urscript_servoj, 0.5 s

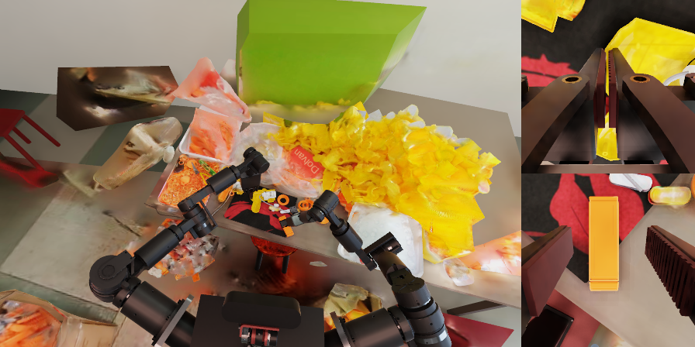R joints -55 81 75 -115 27 112 29, 440 -97 83, 33 18 -93, 46 -89 0, 56. L joints 5 100 -61 -21 -41 92 -69, 580 102 28, 0 0 -100, 40 -92 0, 2. Camera -108 8 1295, 55 4 -84, 10 -99 2
servoj([-0.9591, 1.4158, 1.3168, -2.0112, 0.4721, 1.9500, 0.5002]) # right
rq_move(87) # right
servoj([0.0938, 1.7522, -1.0648, -0.3654, -0.7089, 1.6018, -1.2078]) # left
rq_move(250) # left

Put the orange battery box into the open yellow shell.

servoj([-1.0403, 1.3994, 1.2422, -2.0249, 0.4413, 1.8565, 0.5419]) # right
rq_move(101) # right
servoj([0.0947, 1.7537, -1.0642, -0.3583, -0.7083, 1.5977, -1.2047]) # left
rq_move(255) # left
